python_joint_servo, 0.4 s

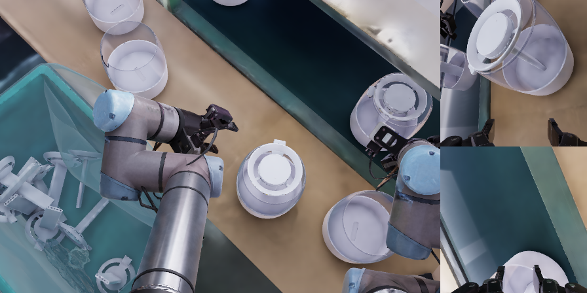R joints 69 -113 152 -157 -106 -35, 343 -337 132, 32 -41 -85, -9 88 -46, 36. L joints 72 -79 124 -145 -131 -41, 460 76 139, -6 -67 -74, -36 71 -61, 68. Camera 148 156 1066, 30 -7 -95, -22 -98 0
right.servo_j([1.199, -1.971, 2.660, -2.737, -1.846, -0.602])
right.gripper.move(0.036)
left.servo_j([1.260, -1.387, 2.156, -2.528, -2.283, -0.713])
left.gripper.move(0.068)

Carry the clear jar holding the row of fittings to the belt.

left.servo_j([1.227, -1.370, 2.153, -2.555, -2.318, -0.756])
